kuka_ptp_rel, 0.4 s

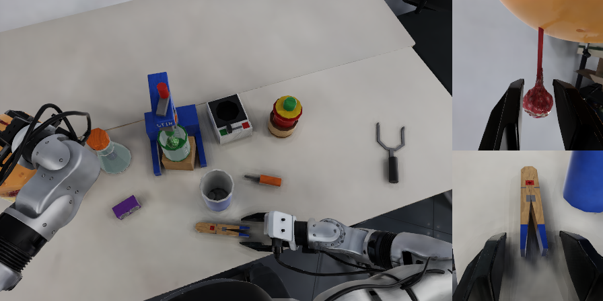R joints -9 -73 57 -9 38 -31 16, 169 -94 10, 41 83 -37, 90 -44 -1, 43. L joints -118 62 -104 -2 54 16 -80, 420 223 267, 75 60 -28, -64 76 -8, 22. Camera 90 -20 680, 37 -14 -92, -35 -94 0

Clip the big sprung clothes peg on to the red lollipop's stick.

R: PTP_REL {A1 -0.14, A2 -0.04, A3 0.04, A4 -0.61, A5 -0.46, A6 0.59, A7 -0.84}
R: GRIP(0.0)
L: PTP_REL {A1 0.81, A2 -0.91, A3 -0.11, A4 3.71, A5 -0.44, A6 -0.89, A7 2.68}
L: GRIP(21.5)
